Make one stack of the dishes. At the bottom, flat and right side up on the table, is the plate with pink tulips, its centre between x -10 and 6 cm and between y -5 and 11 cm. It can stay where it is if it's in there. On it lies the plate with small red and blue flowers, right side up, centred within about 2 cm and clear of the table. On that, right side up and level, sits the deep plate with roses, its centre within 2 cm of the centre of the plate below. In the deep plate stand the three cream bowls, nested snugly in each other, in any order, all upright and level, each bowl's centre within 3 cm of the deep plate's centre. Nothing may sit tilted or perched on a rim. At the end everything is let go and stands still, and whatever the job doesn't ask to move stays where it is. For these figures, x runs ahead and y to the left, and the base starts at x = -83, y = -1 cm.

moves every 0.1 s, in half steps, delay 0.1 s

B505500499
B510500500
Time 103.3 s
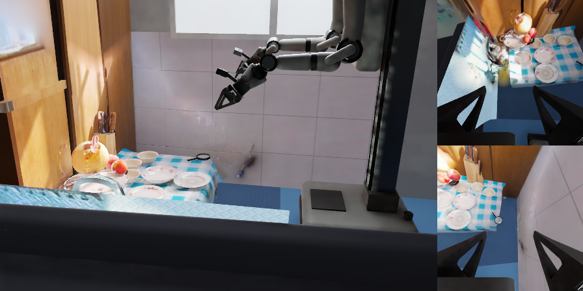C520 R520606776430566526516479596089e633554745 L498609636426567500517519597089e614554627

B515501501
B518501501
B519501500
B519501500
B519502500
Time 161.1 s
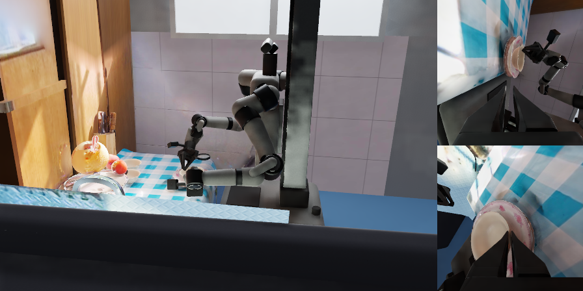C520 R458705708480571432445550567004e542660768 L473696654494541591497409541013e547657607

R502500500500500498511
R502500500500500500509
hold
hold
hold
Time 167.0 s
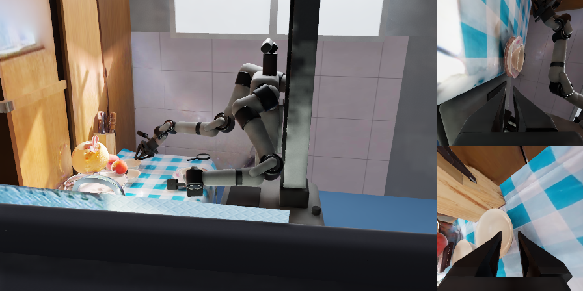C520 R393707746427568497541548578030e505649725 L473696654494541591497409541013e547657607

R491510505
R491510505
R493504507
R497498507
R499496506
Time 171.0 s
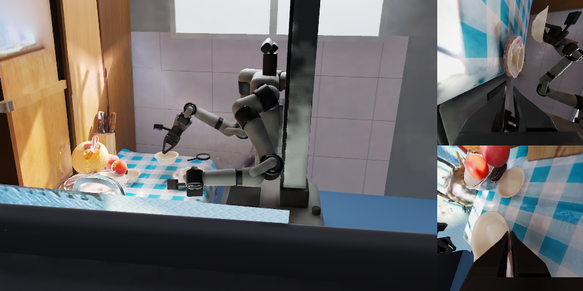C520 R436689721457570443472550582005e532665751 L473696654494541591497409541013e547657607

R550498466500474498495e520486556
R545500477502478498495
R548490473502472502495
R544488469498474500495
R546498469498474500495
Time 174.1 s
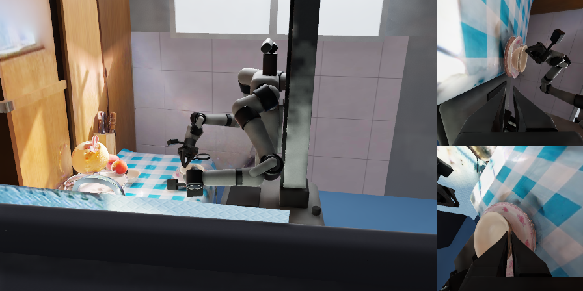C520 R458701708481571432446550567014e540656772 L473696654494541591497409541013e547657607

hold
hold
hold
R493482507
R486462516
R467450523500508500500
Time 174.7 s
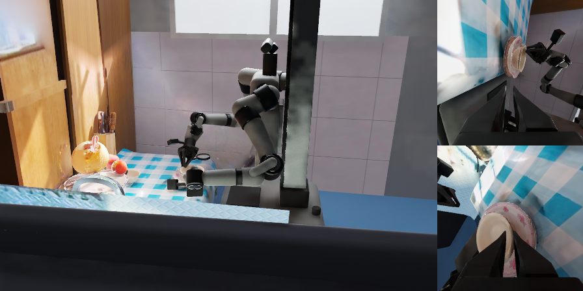C520 R457699709482571432447551567014e539656770 L473696654494541591497409541013e547657607

R442442529501518506500
R429458523501526506500
R429474515500530502500e470514460
R451488507500522500500e478506475
R445488512500524502500
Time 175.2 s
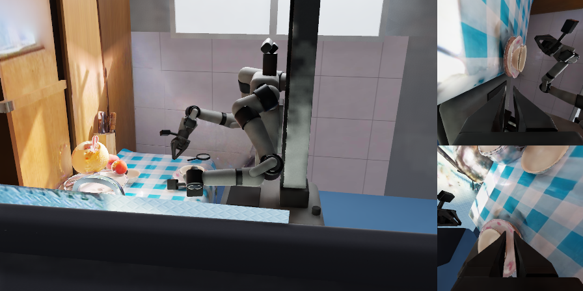C520 R445692713469571437459550576014e534659765 L473696654494541591497409541013e547657607

R426486519501532506500
R449490510499524504500
R454496501498522502500
R439506509500532502500e476510447
R423506510500538502500
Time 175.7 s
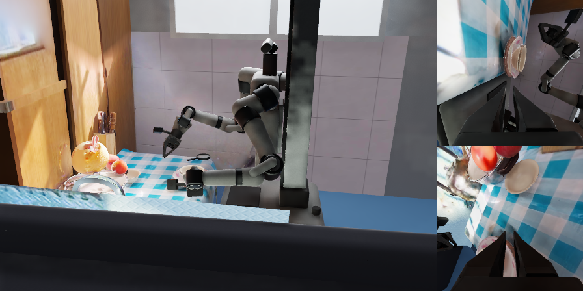C520 R430691716452570447476548585014e529661755 L473696654494541591497409541013e547657607

R424506503500538502500
R423510501501538504500
R425508499501536504500
R452506501500522502500e475498429
R460502502500518502500e478494431
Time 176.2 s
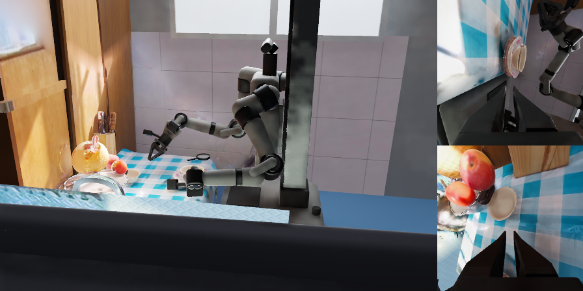C520 R412695718437570465502546589014e522662739 L473696654494541591497409541013e547657607

R459498496496520503500
R462506491496520501500
R471506498500516500500
R481498505502510502500e488490461
R483498507502508500500e488488457
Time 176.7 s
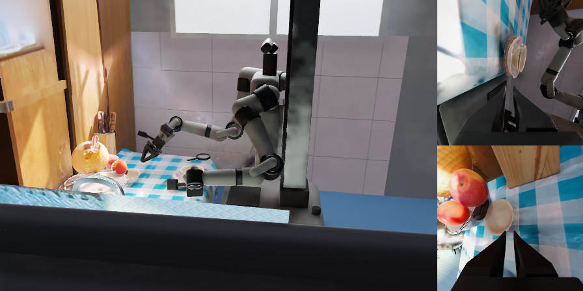C520 R405697717433569473512546588014e518661729 L473696654494541591497409541013e547657607

R483498496498508500500
R485502492496508501500
R486504500500508500500
R484502504500508500500e487486468
R484502504502508500500e486484464
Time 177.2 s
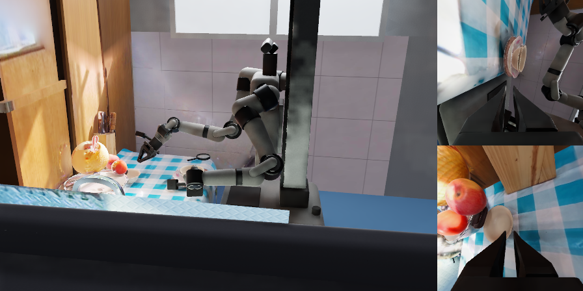C520 R401698718431569477517546587014e515659723 L473696654494541591497409541013e547657607

R489496494498506500500
R497500494
hold
hold
hold
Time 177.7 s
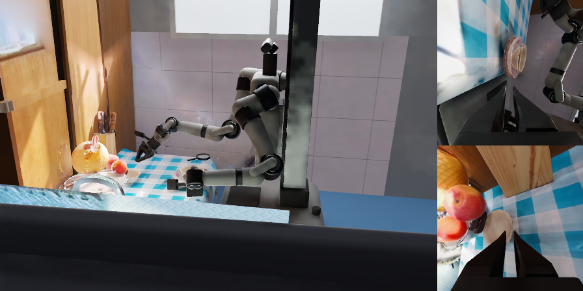C520 R400697717430568478519547586014e514657719 L473696654494541591497409541013e547657607

hold
hold
hold
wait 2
R493516495500500500518
R486532488500500500518
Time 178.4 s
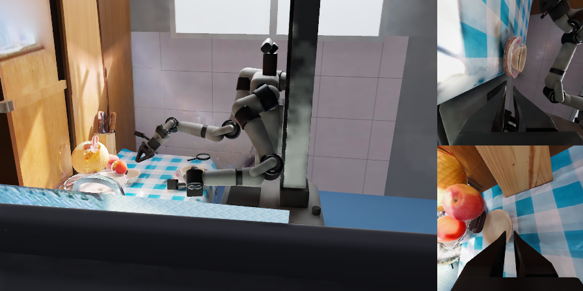C520 R400701717430568479520547586025e513657719 L473696654494541591497409541013e547657607

R490524489500498500511
R485506492
R477500495
R481510493
R487506496
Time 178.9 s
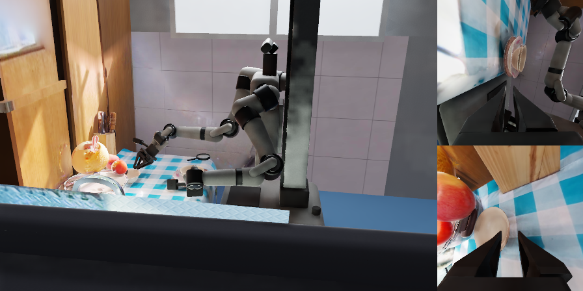C520 R398708715431569479520547586030e511655720 L473696654494541591497409541013e547657607

R484496498
R482492499
R481496495
R483498494
R483498496
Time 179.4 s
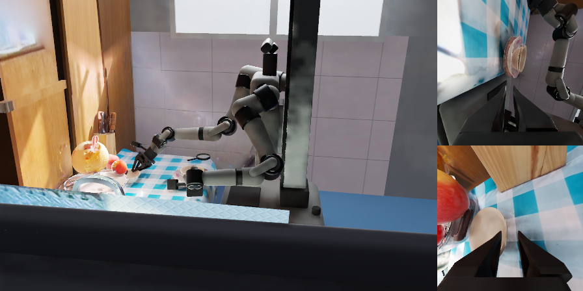C520 R395710714431569479520547586030e509653721 L473696654494541591497409541013e547657607

R486492498
R490488499
R492488499
R492488501
R494488501
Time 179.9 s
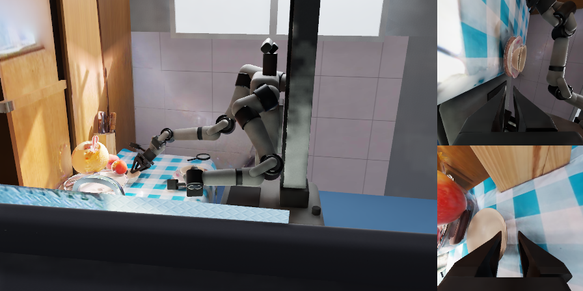C520 R395711714431569479520547586030e508652721 L473696654494541591497409541013e547657607

R494486501
R496490499
R496492501
R498494500
hold
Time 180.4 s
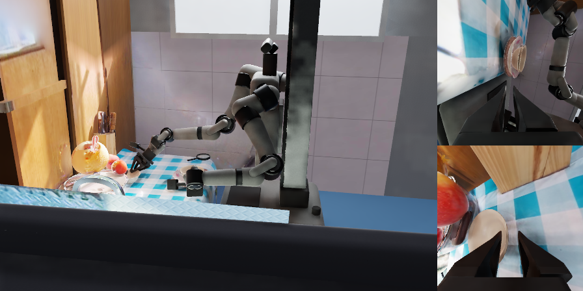C520 R394710714430568479519547586030e507651721 L473696654494541591497409541013e547657607

hold
hold
hold
R500498500500500498469
R500500500500500498469
R500498498500500500482
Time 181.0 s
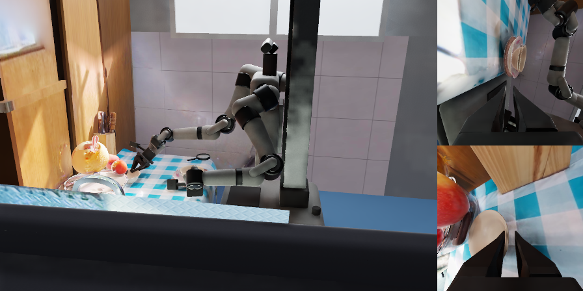C520 R394709714430568478519547586005e507651721 L473696654494541591497409541013e547657607

R500500500500500500495
R502500500500500500495
R502500500500500500495
R519494507
R539488516
R558488524
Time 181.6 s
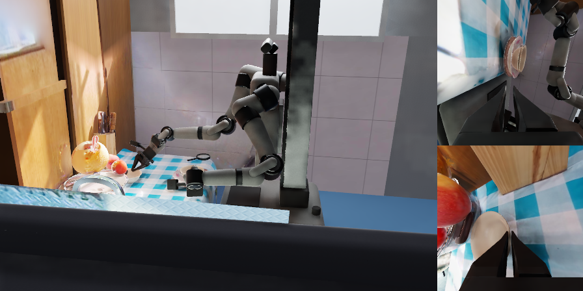C520 R396707715429567478518547586005e511654721 L473696654494541591497409541013e547657607

R571498530
R573502530
R569488516499486496496
R565470502499472496496e540524524
R555446492500464500496e528516538
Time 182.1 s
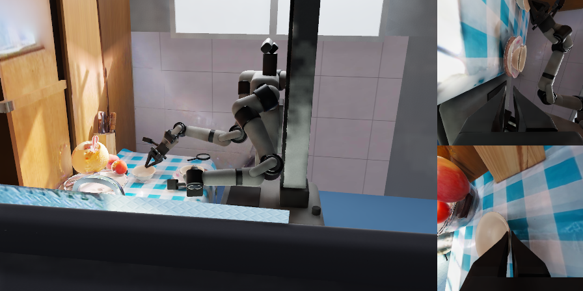C520 R413704720434569471512548587004e524664724 L473696654494541591497409541013e547657607

R553440488500464500496
R554444484500460498496
R551442488502460500496
R552446484500460502496
R556456482500462500496
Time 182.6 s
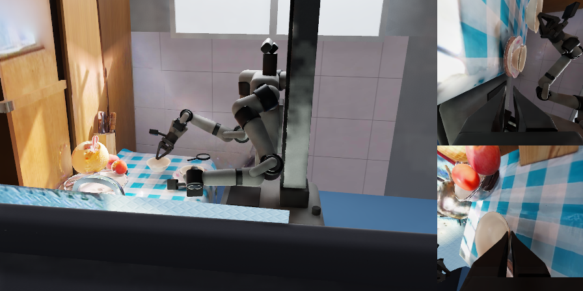C520 R428691715450570449482549585004e529666739 L473696654494541591497409541013e547657607

R566476482502462498496
R570484480502460498496
R572490479500462498496
R572494483502464498496
R551496488502476500496e516476566
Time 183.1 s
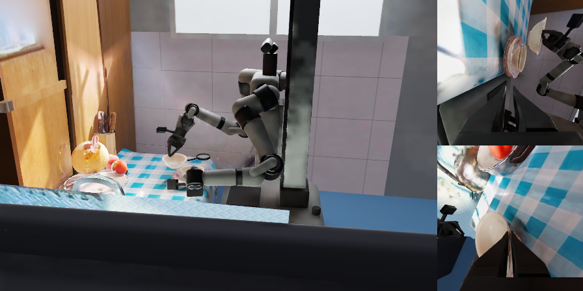C520 R444689711468570437459550576004e533664754 L473696654494541591497409541013e547657607

R549500489500474500496e513468573
R549506493502470500496
R540508498504478497496
R524512498502490502496
R517518493499494504496
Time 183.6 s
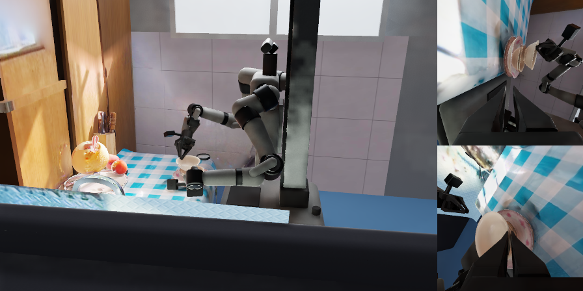C520 R454691708480571433447550569004e537658767 L473696654494541591497409541013e547657607

R523526494e516484528
R524528496e514486524
R514516500
R505514503
R502514500
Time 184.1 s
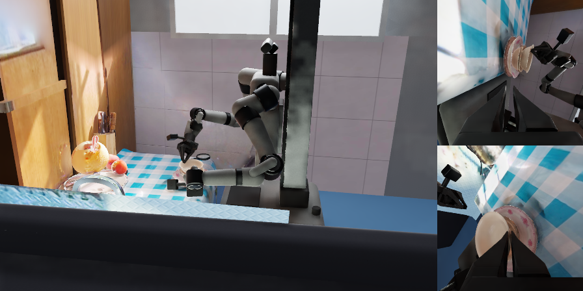C520 R457695707480570432445550567004e540656771 L473696654494541591497409541013e547657607

R504518499
R506518499e500488512
R506516499e500486514
R505514503
R498502502
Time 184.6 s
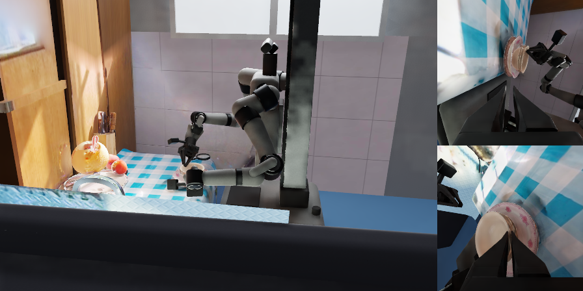C520 R458700707481570431446551567004e540656772 L473696654494541591497409541013e547657607

hold
hold
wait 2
R498496502497500496496
R498496502495502495496
R498494502491504493496
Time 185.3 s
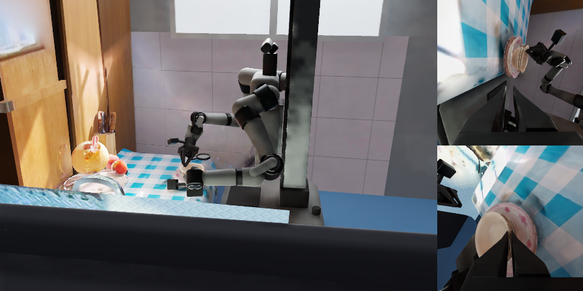C520 R458700707482570431446552567004e540655772 L473696654494541591497409541013e547657607

R502494500489506492496
R501494496491504493496
R505498493495500495496
R503498493
R503496493
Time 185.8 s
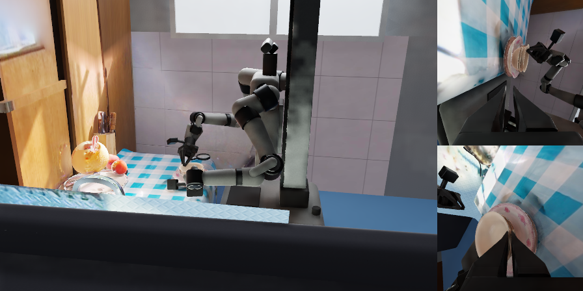C520 R458700708482568429450556566004e540656772 L473696654494541591497409541013e547657607

R501496496
R501494496
R501494496
R501494496
R500496498
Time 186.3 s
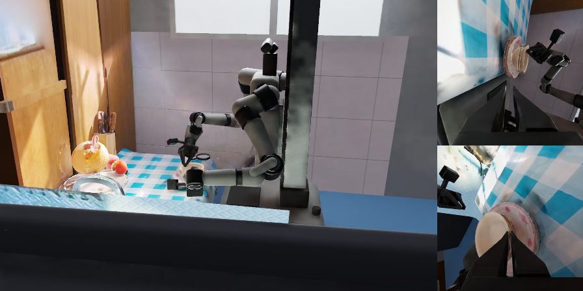C520 R458700707483568428450557565004e540656772 L473696654494541591497409541013e547657607

hold
R500498500500500500514
R500498500500500500511
R500498500500500502509
hold
